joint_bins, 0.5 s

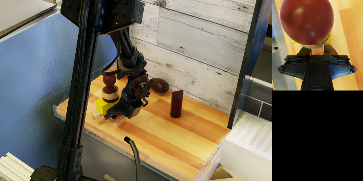R joints 19 32 26 52 29 76, 303 160 20, 8 39 -92, 97 -22 -1, 27. Camera -185 -262 601, 62 48 -62, 61 -79 0

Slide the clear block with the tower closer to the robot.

111 123 139 132 131 107 97
